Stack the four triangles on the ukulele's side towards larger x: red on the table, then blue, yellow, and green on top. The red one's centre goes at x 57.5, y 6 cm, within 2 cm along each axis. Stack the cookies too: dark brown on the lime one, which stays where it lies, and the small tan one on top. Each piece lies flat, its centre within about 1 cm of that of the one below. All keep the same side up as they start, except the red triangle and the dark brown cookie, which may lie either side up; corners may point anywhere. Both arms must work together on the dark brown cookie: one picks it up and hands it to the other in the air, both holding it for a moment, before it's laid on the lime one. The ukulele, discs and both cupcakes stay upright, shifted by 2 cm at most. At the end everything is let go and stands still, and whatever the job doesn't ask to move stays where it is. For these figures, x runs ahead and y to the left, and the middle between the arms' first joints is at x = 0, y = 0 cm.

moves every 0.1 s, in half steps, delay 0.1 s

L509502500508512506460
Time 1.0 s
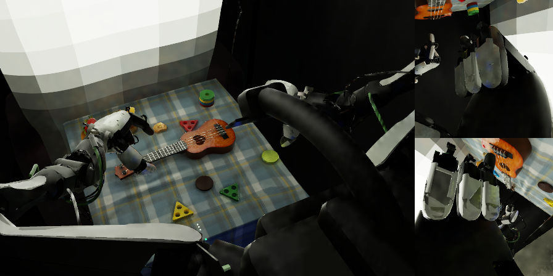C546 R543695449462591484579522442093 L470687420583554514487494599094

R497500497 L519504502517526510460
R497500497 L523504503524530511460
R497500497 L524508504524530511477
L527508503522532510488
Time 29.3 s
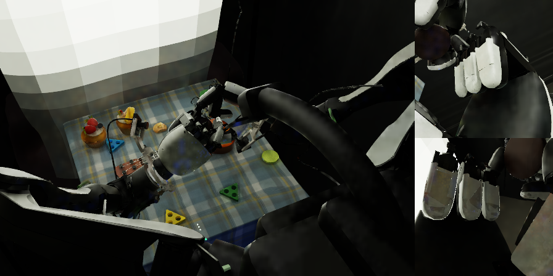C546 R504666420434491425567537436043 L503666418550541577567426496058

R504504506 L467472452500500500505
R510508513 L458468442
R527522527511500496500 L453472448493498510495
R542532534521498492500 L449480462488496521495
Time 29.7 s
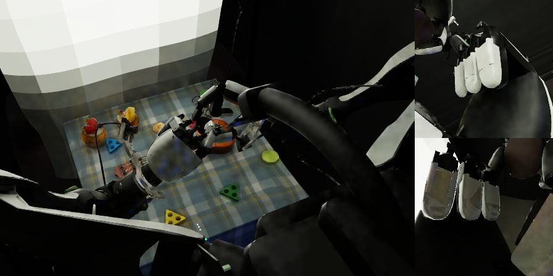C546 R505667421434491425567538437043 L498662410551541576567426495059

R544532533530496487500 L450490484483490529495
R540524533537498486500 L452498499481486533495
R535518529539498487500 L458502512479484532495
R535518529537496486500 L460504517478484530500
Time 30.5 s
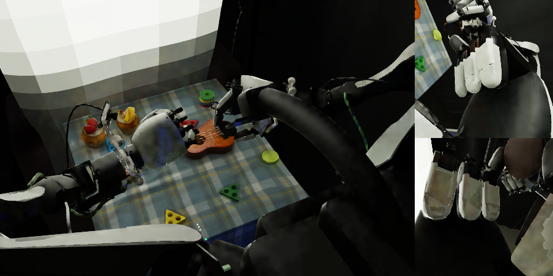C546 R518676430442537427579548462043 L484665411519577561585456529055

R534516528537496486500 L467510529476472509500
R534516528537496486500 L467510529476470505500
R534516526537498486500 L470512528475470502500
R532518525537498486500 L470512528476470500500
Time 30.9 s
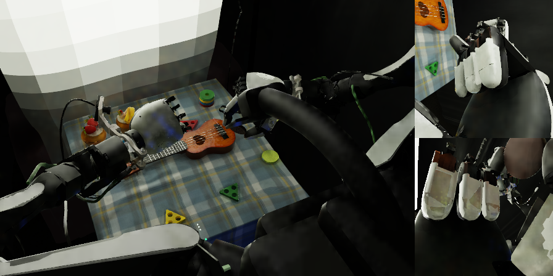C546 R524680434449560438585548478043 L477668416504588547579468553055

R533518524535496485500 L474512528478470499500
R533518519535494485500 L476512529478468499500
R532516521537496486500 L479512528479468497500
R532516521535496485500 L478512530480468496500
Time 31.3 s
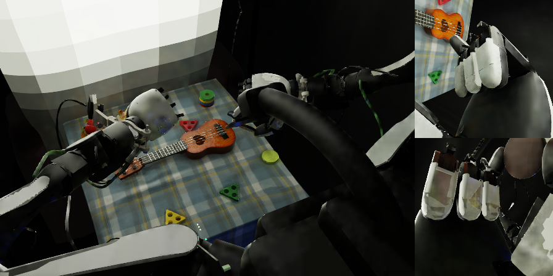C546 R530684439458579455590544493043 L471671420497595532564478573055

R533518519535496485500 L479512528481468494500
R533520519535496485500 L477512527483466495500
R534522517533496484500 L480512526483466495500
R534522517534496482500 L482514527483466495500
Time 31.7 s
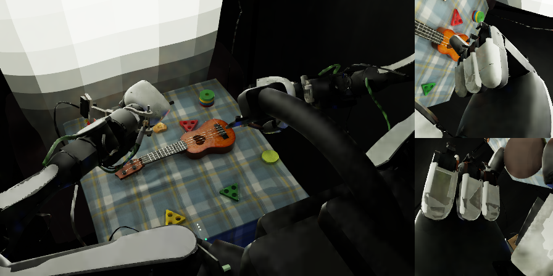C546 R536687443467591477593535506043 L465674425494598518544486589055

R532524516536496483500 L484514526485466493500
R532524516535496485500 L482514525487466494500
R533526515533496484500 L482512525489464495500
R531526514533496484500 L482512525489464495500
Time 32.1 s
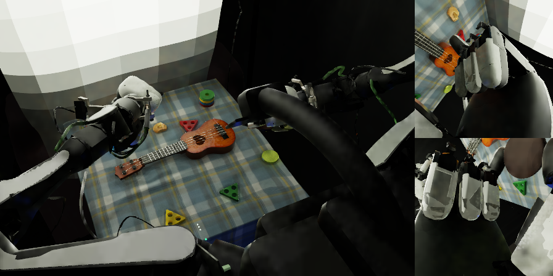C546 R541691447477597501596523517043 L461677429497600507520494598055

R531528514531496483500 L485512524489464495500
R528528510528496486500 L488512523491466496500
R519520506517498490500 L495508517495478498500
R516518503510500493500 L500502511498492499500
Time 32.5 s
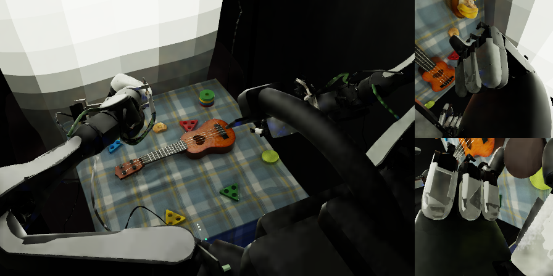C546 R547695451486596523597509523043 L457680432499600500496500600055

R514516504509498495500 L505500504
R512516503507498494500
R510514502506500496500
R510514507506500496500
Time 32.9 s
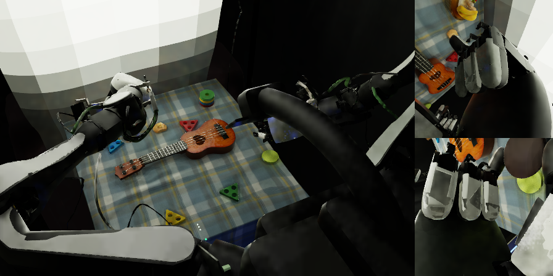C546 R549698452489595529597504525043 L457680433500600499494501600055

R513516506506500496500
R511514505506500496500
R508510501
R504504500
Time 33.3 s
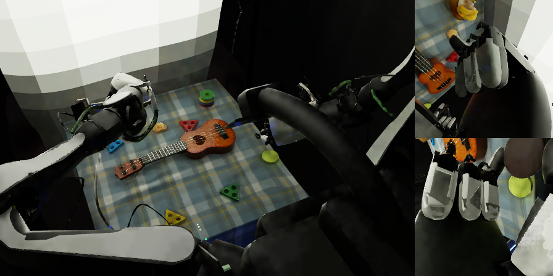C546 R551700453491594534597501525043 L457680433500600499494501600055

hold
hold
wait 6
R493508477
R487514455
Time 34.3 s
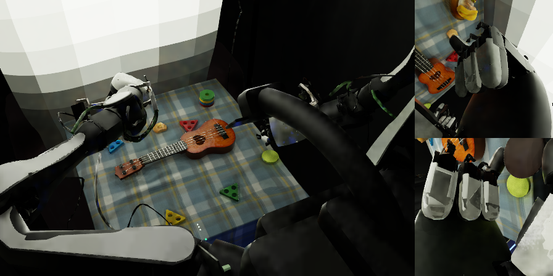C546 R551700453491594534597500524043 L457680433500600499494501600055

R481520435
R481520435496498498500
R485514454
R491518465
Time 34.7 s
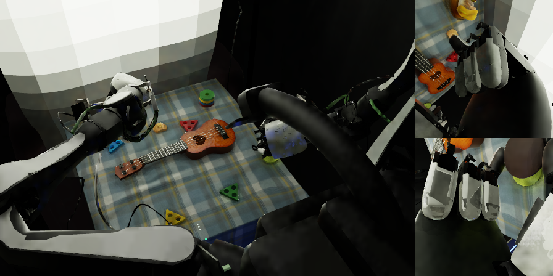C546 R548703444491593535597500525043 L457680433500600499494501600055

R492522473
R494524473
R492522473
R495514482
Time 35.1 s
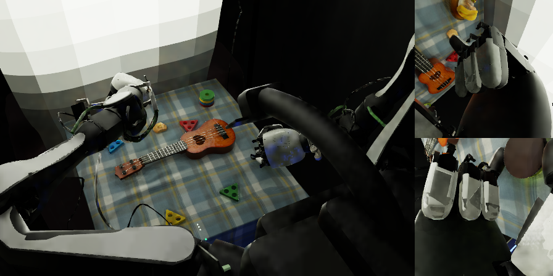C546 R547706440492593535597499525043 L457680433500600499494501600055

R496514489
R498514495
R500514496
R499512497
